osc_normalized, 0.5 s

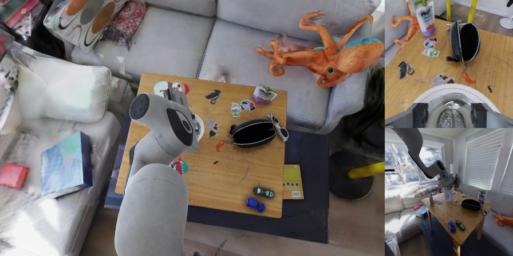R 634 40 155, 16 -47 -87, -95 -31 -1, 43. Camera 341 21 1028, 30 2 -95, 8 -100 0

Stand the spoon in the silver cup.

[-0.029, 0.094, 0.399, 0.000, 0.000, 0.000, -0.13]
